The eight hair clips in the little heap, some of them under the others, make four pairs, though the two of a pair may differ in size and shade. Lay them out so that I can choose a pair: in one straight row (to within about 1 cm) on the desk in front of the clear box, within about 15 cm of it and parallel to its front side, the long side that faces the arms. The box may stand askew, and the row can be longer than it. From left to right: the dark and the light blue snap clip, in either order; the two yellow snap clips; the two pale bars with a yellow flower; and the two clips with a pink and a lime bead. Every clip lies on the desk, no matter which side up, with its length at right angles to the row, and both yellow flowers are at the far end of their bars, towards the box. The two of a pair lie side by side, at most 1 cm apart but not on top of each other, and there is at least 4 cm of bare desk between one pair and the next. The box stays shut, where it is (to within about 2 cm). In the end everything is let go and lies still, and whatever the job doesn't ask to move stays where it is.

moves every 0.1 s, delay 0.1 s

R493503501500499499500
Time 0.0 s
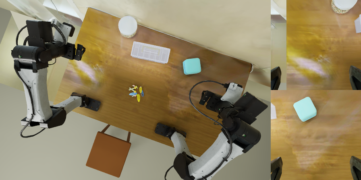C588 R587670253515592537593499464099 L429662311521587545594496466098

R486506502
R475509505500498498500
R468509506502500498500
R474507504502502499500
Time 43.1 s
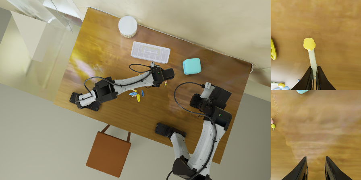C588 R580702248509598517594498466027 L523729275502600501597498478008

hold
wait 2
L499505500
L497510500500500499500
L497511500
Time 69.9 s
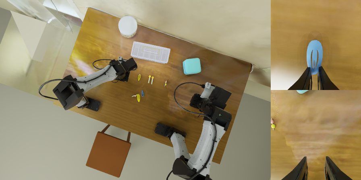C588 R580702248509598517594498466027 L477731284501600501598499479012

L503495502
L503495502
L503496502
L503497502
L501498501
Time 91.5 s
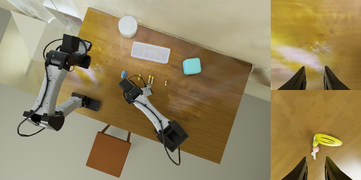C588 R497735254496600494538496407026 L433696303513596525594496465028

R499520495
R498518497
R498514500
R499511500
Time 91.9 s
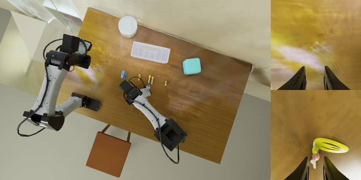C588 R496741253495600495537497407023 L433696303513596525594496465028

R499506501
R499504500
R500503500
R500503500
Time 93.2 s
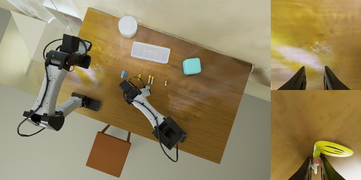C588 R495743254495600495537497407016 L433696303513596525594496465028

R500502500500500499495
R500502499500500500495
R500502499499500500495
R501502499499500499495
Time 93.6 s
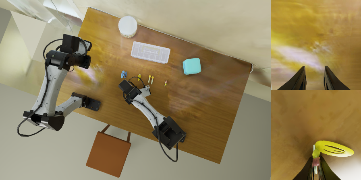C588 R495743254496600495537497407010 L433696303513596525594496465028

R501502499499500500495
R501502499499500500495
R499495501501500501508
R497487503503500503500
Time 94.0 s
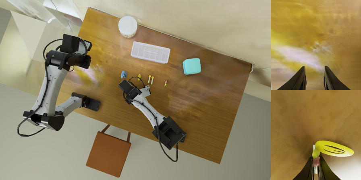C588 R495743254496600495537497407010 L433696303513596525594496465028

R497479503501500501500
R497471503499500499500
R499468509501493501500
R502472515504486504500
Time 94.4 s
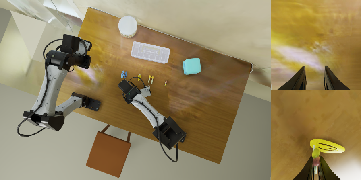C588 R496740253499600492537493407010 L433696303513596525594496465028

R518476517503478504500
R529474522503474504500
R524474520504479504500
R526476519505478505500
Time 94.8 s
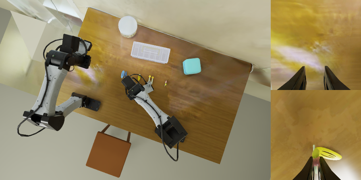C588 R500738255500599489549491414010 L433696303513596525594496465028

R531480518505477504500
R533482517504479503500
R536484518504477503500
R538485518504475503500
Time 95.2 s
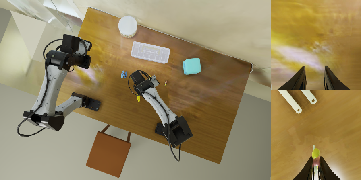C588 R510736260499599489566493425010 L433696303513596525594496465028

R535485516505477503500
R535484516505476503500
R537484516505475502500
R535484516505477502500
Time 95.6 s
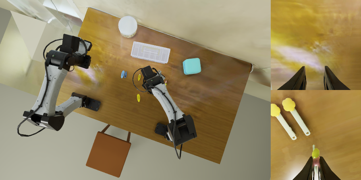C588 R520736263500599488578493437010 L433696303513596525594496465028

R534484516505476502500
R532484516505476502500
R530484516505477502500
R525484516505477502500
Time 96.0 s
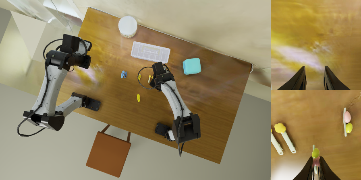C588 R533736267500599488590494456010 L433696303513596525594496465028

R519484516506477501500
R514484515506480501500
R512489513505486501500
R511491512505491501500
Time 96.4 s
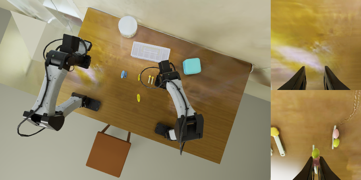C588 R539735268501599489596496474010 L433696303513596525594496465028

R510494510505495500500
R508494509504497500500
R507497508504498500500
R508499507504499500500
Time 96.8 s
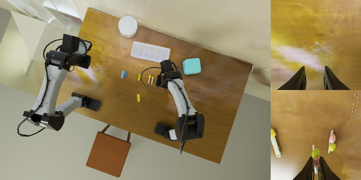C588 R541736269501599489598496478010 L433696303513596525594496465028

R507498506504499500500
R507497503
R506496501
R506496502
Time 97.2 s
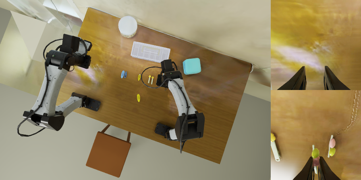C588 R541737270501600491598497479010 L433696303513596525594496465028

R506495502
R506495502
R505495501
R503495502
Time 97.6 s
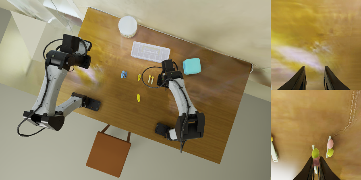C588 R542737270501600490598497479010 L433696303513596525594496465028

R502494502
R501494502
R500494502
R500495502
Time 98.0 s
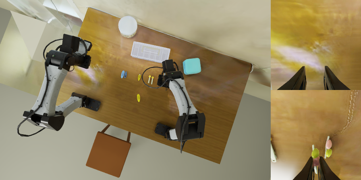C588 R542737270501600491598497480010 L433696303513596525594496465028

R500498501
hold
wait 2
R501507499
R503514498499501500500
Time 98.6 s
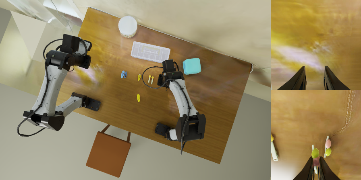C588 R542736271501600493598497480010 L433696303513596525594496465028

R503516497
R503517498
R502516499
R501516497496501500500
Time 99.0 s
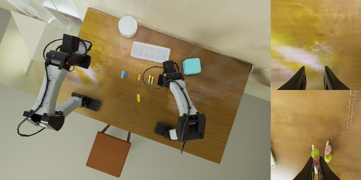C588 R543738272501600495598498479010 L433696303513596525594496465028

R501515495496500500500
R501513495496500500500
R501512495496500500500
R500511496496500500500
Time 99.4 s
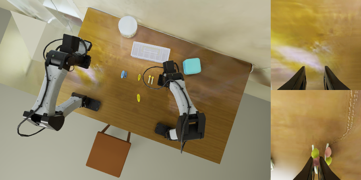C588 R543739272501600496598498478010 L433696303513596525594496465028

R500511496496500500500
R500509496496500500500
R500505498
R500502499
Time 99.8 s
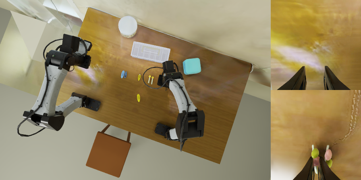C588 R543742271501600493598497478010 L433696303513596525594496465028

R499500500500500500514
R499500500500500500507
hold
hold
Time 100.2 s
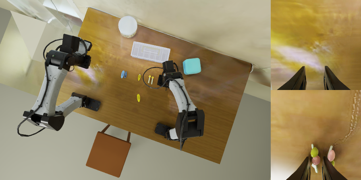C588 R544742271501600492598497478019 L433696303513596525594496465028

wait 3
R499495501501500500500
R499491503503500500500
R499486505505500501500
R499481507507500501500
R499474506503500500500
R499469505499500500500
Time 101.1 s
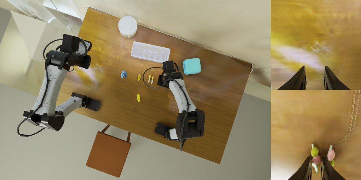C588 R544741271501600492598497478017 L433696303513596525594496465028

R492469505501497500500
R485474507505495501500
R475478495504493501504
R466476490505492501500
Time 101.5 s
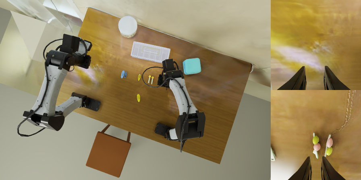C588 R542736269502599488598496481018 L433696303513596525594496465028

R470477491506494501500
R470483486504496501500
R469489480502497501500
R466492477501497500500
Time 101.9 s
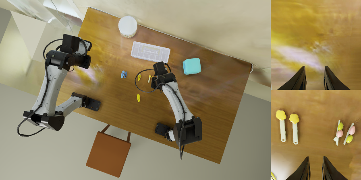C588 R532732266502600491599497490021 L433696303513596525594496465028

R465491477502497501506
R465491477502497501506
R466491477503498501500
R465491478503497501500
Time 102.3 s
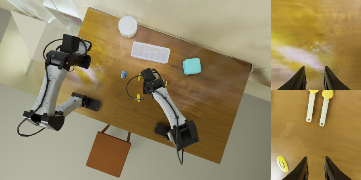C588 R520732258504600491600496498026 L433696303513596525594496465028

R468491479502498501500
R473492482502498501500
R482492490503500502500
R485491492502499502500
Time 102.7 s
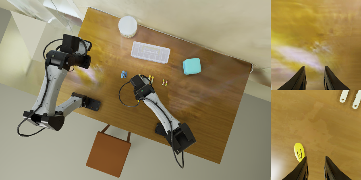C588 R510732251505600491600496504026 L433696303513596525594496465028

R486492492502499502500
R485491492502497502500
R487495493502499502500
R490497496
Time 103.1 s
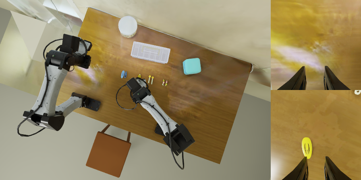C588 R506732248505600491600496507026 L433696303513596525594496465028

R493499496
R494501496
R494503496
R495505496
